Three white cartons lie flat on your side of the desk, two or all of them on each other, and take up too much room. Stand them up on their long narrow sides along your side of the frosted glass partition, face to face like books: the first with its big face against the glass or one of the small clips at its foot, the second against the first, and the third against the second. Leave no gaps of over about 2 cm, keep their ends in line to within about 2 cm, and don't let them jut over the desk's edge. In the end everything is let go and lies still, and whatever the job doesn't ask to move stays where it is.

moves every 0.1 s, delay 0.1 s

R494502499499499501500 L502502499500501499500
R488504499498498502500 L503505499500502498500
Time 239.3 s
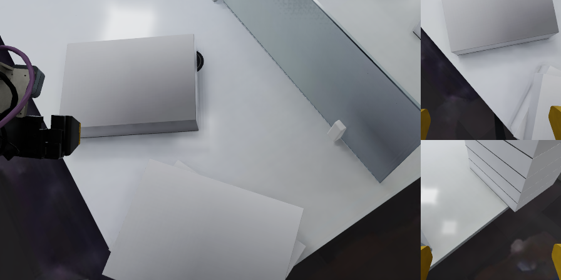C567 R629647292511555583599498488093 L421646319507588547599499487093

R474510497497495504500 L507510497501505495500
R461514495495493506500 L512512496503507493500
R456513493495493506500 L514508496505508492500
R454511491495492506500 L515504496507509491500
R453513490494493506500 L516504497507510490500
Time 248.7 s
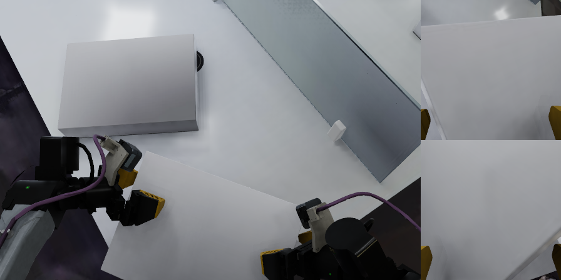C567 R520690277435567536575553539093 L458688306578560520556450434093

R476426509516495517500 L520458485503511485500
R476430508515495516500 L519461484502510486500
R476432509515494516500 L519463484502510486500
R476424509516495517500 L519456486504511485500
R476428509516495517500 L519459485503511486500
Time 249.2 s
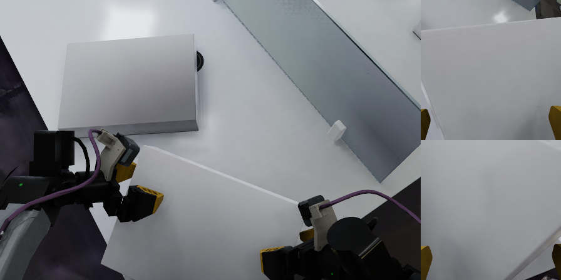C567 R520686277436567537576553538093 L459684306579558521554452431093

R476431509517495517500 L519462485502510486500
R477426509517495518500 L519457485503511485500
R477430508516495517500 L519461483502511485500
R477432509516495517500 L519463483502511486500
R477426508516496518500 L519457485504511485500
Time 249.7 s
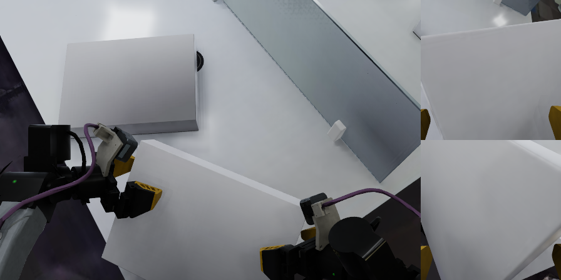C567 R520680277436566539577552537093 L459679308579557522553455428093

R477430508516495518500 L519460483503511485500
R477431509516495518500 L518462483502510485500
R477427508517496518500 L519457484504511485500
R476429508516495517500 L518460483503511485500
R477431509517495518500 L518461483503511485500
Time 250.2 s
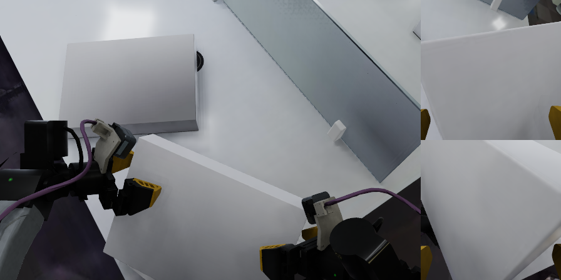C567 R520676277437566540577553536093 L460675309580555523551457426093

R477426509517496518500 L518457483504512484500
R477430508516496518500 L518460482503512485500
R477432509516495518500 L518462482502511485500
R477429509516497518500 L518458483503512484500
R477423508516498518500 L519453483504513483500
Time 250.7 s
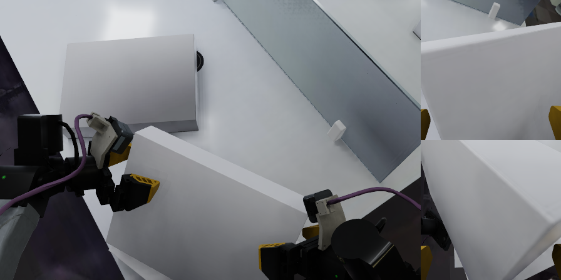C567 R519672277437565542578553535093 L460671310581553524549460423093

R477425508516497518500 L519454483504513483500
R477426509516498518500 L519454484505514483500
R477428508515499518500 L519456483504515482500
R477426508515500518500 L519454484505516482500
R477431509515499518500 L519459482504514483500
